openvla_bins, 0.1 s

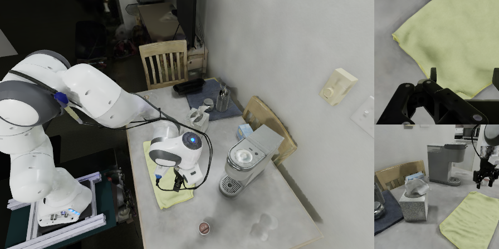R -40 261 896, -17 61 77, 26 -73 63, 75. Camera 954, 0 -65 -76

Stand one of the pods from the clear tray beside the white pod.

119 114 142 131 125 136 217
